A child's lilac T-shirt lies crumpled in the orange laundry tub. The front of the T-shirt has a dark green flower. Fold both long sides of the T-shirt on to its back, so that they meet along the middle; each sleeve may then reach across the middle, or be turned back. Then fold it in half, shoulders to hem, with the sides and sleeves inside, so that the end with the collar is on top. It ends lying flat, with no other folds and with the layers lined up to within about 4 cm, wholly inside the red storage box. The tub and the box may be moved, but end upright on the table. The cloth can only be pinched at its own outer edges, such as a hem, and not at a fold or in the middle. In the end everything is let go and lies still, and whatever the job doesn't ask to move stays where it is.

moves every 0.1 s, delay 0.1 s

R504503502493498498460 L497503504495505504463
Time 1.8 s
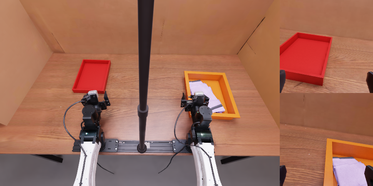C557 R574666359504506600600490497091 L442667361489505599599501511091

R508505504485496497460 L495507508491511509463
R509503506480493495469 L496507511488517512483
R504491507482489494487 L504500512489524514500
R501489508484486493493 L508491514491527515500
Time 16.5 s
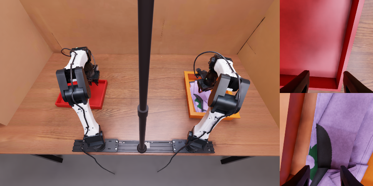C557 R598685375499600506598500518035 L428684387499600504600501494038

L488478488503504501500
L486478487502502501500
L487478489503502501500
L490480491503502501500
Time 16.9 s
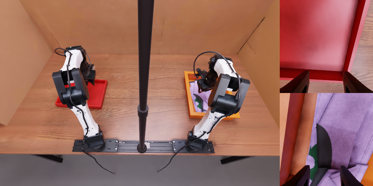C557 R598685375499600506598500518035 L424680384499600504600501493038

L492482491503502501500
L493483492502502501500
L492483491
L492483492502502501500
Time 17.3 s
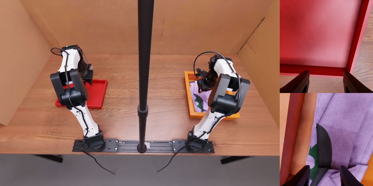C557 R598685375499600506598500518035 L422678383499600504600501493038

L493484492503502501500
L495485493503502501500
L497486494503501501500
L499488495
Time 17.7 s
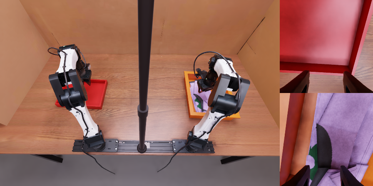C557 R598685375499600506598500518035 L420677382499600505600501492038

L499489495
L499489495
L499489495
L499491496
L499495497
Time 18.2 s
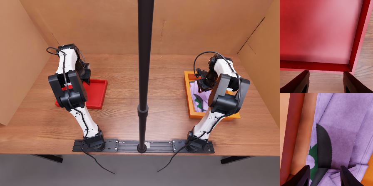C557 R598685375499600506598500518035 L420674381499600507600502492038

L500499498
hold
hold
hold
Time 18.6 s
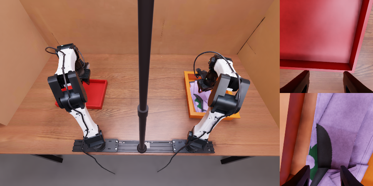C557 R598685375499600506598500518035 L420673381499600507600502492038

R499512497501500501500
R497522495502500501500
R497525494503499502500
R497519496504499502500
R499509499504499501500
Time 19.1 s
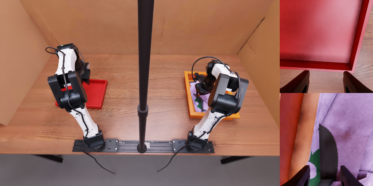C557 R597693373497600506598502518035 L420673381499600507600502492038

R500505500504499501500
R502503502504499500500
R502503502504499500500
R502503502504499500500
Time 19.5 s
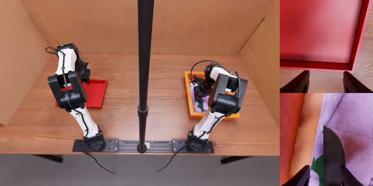C557 R595698372495600507598503519035 L420673381499600507600502492038

R502502502504500500500
R502503502503500500500
R503503503503500499500
R504503503
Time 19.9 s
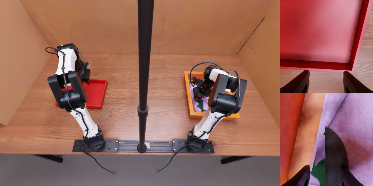C557 R595700372495600508598503519035 L420673381499600507600502492038

R504501502
R503499502
R503498502
R504498503
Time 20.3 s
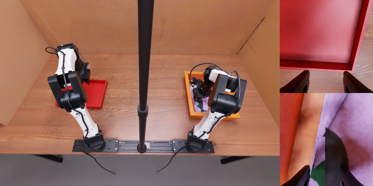C557 R595701372495600508598503519035 L420673381499600507600502492038

R504498502502500500466
R503498502502500500466
R503498501501500500488
R501498501501500500490
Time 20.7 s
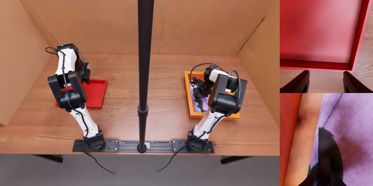C557 R595701372495599509598503519011 L420673381499600507600502492038

R501498501501500500490
R501498501501500500490
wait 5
R503480503504500501490
R507462504507501502490
R510445509511502502490
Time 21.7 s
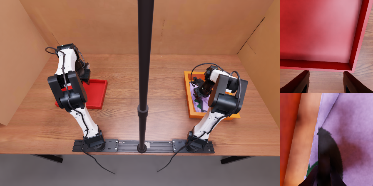C557 R596699371494599510598504519011 L420674380499600507600502492038

R512437516515501501490
R511436517515501502490
R510438514513502502490
R510439514512502502490
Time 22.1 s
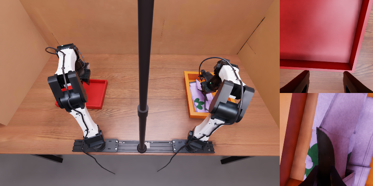C557 R600681372492598521599504516011 L420674380499600507600502492038

R510438514513503502490
R510437513513503501490
R510436512512504501490
R510436512512505500490
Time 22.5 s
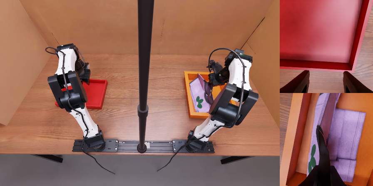C557 R603663374491595530599505512011 L420674380499600507600502492038

R511437512513505500490
R510440511513507500490
R511443511513508500490
R511445512513509500490
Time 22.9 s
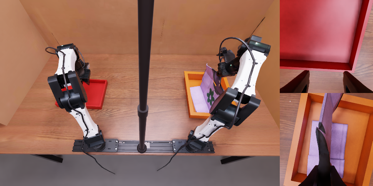C557 R607642376495590543600501508011 L420674380499600507600502492038

R511447512512510500490
R511447512512510500490
R511447511513511500490
R509465509509508501490
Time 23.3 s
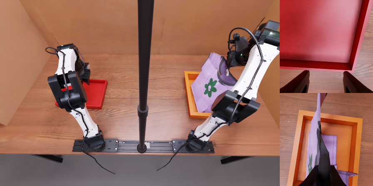C557 R610623378502583556600498499012 L420674380499600507600502492038

R505484507505505502490
R502498506501503503490
R502501505500502502490
R501500505
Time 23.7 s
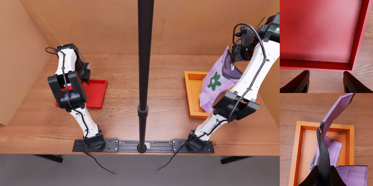C557 R612617379506579561600497495012 L420674380499600507600502492038

R501500504
R501500503
R500500502
hold
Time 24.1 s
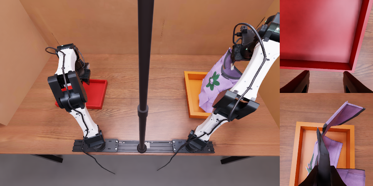C557 R612617379505580560600498493012 L420674380499600507600502492038

hold
hold
hold
hold
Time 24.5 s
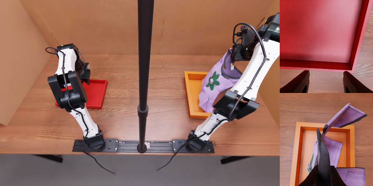C557 R612617379506580560600499493012 L420674380499600507600502492038

hold
hold
hold
hold
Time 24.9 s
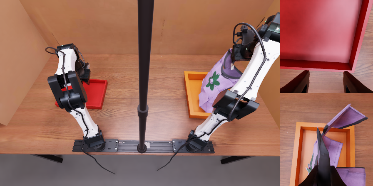C557 R612617379506580560600499493012 L420674380499600507600502492038

hold
hold
hold
hold
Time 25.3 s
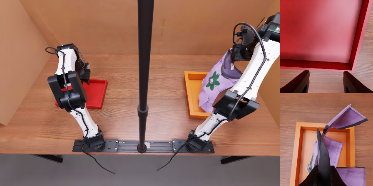C557 R612617379506580560600499493012 L420674380499600507600502492038

hold
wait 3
R486505500497500501490
R472511500495500502490
R461516499492501503490
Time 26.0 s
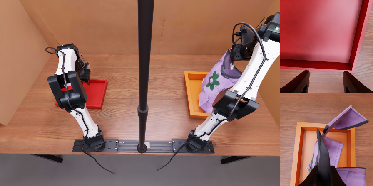C557 R610618380504580560600499494012 L420674380499600507600502492038

R473513495493503502490
R475511492493504501490
R471514491492505500490
R463517492491504501490
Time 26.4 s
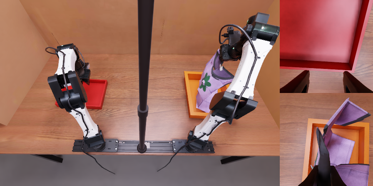C557 R599622382501584555600502496012 L420674380499600507600502492038

R476513492493504500490
R478514492494505500490
R474518492494505499490
R466520492493504500490
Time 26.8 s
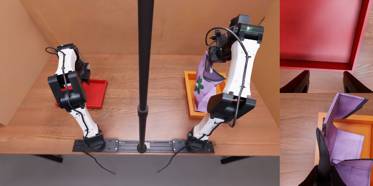C557 R588626382499587549600504496011 L420674380499600507600502492038

R479514492494504499490
R481516493495505499490
R477521494496505499490
R469526494495504499490
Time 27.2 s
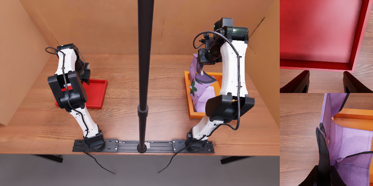C557 R578631383498589545600505495011 L420674380499600507600502492038

R481518493495504499490
R483519493496505498490
R481523495497505497490
R473530494496503497490
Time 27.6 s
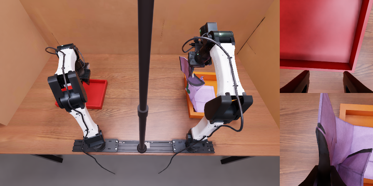C557 R569638384496590543600507495011 L420674380499600507600502492038

R484522493497504497490
R485521493497504497490
R481522494498504497490
R473527494498503497490
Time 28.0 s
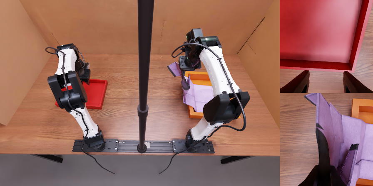C557 R560645385496591541600507495012 L420674380499600507600502492038

R484521493498504497490
R484520494497505497490
R480521496498504497490
R471526496497503497490
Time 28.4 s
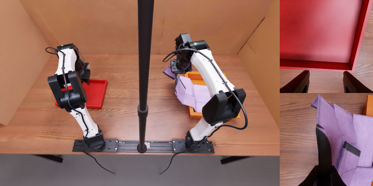C557 R550650385495591541600507495012 L420674380499600507600502492038

R469530496496503496490
R468531497495504496490
R468529498496505496490
R467525498497505496490
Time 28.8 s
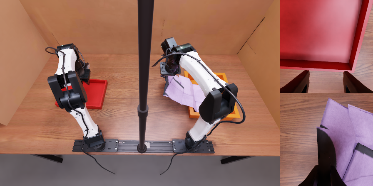C557 R539655385494591540600508496012 L420674380499600507600502492038

R466520500498505496490
R464515502500504496490
R476507504502504497490
R476506504502504498490
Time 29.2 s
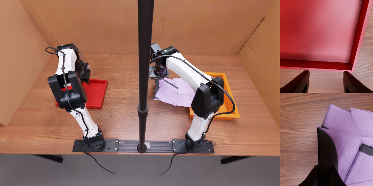C557 R526663385496593536600506495012 L420674380499600507600502492038

R472506505503504498490
R463509505502503497490
R474509503501503497490
R476510504502503497490
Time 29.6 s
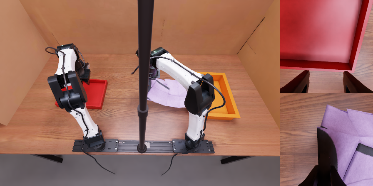C557 R513666386496593536600506494012 L420674380499600507600502492038

R474509504502503497490
R465511503502503498490
R475510501502502497490
R476512501502503498490
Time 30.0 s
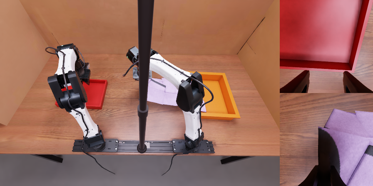C557 R502669387496593537600507494012 L420674380499600507600502492038

R473513504503503498490
R466516505503503499490
R477515503503502498490
R477516503503502499490
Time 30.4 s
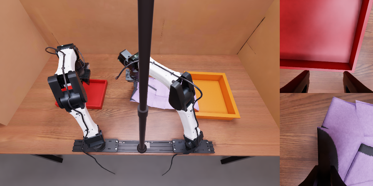C557 R492673388495593537599508494012 L420674380499600507600502492038

R473515505504502500490
R466520505505502500490
R477518503504502498490
R479519503504503498490
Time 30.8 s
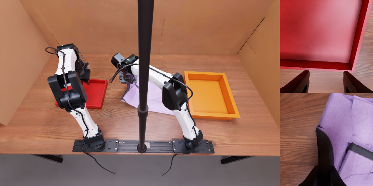C557 R482678389492591540599511494012 L420674380499600507600502492038

R475518506505503500490
R470520506505503500490
R478519503504502499490
R482518502504502498490
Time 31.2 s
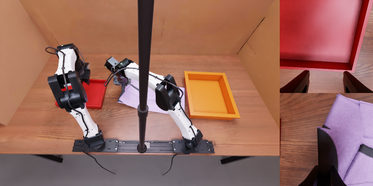C557 R473683390490590542599514493012 L420674380499600507600502492038

R484513504504502499490
R484511505505502499490
R487512504504502499490
R490512503504502498490
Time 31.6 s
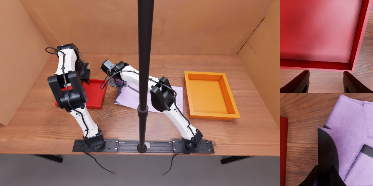C557 R467687390488589543598516493011 L420674380499600507600502492038

R492510503503502498490
R493509503503501498490
R493509502503501498490
R494509501503501497490
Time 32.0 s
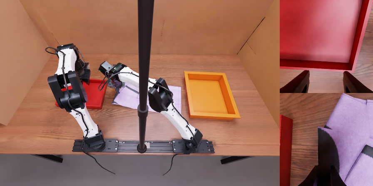C557 R464689391487589544598518493011 L420674380499600507600502492038

R493510501503501497490
R497509501503501497490
R501508500502502496490
R503506501502502496490
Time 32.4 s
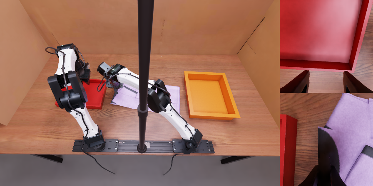C557 R461690391486588545598519494011 L420674380499600507600502492038

R503506501502502496490
R503507500502501496490
R503507500502501496490
R503506500502501497490
